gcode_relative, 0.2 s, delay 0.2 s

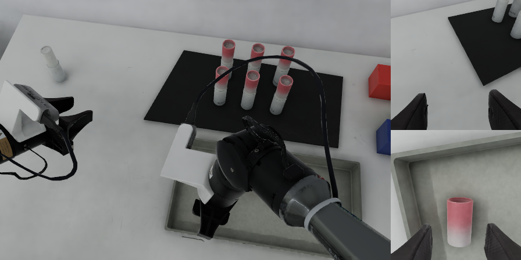R 287 -3 69, 3 19 -98, 99 -15 0, 38. L 399 254 101, 76 -50 -41, -51 -85 11, 44. Camera 91 -12 681, 47 8 -88, 17 -99 0

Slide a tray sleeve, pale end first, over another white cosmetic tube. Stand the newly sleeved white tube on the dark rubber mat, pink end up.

T1 G91 G1 X0.0 Y0.0 Z0.0 A0.0 B0.0 C0.0 S38.3
T2 G91 G1 X-5.1 Y36.2 Z-4.6 A1.8 B-1.6 C5.5 S43.8
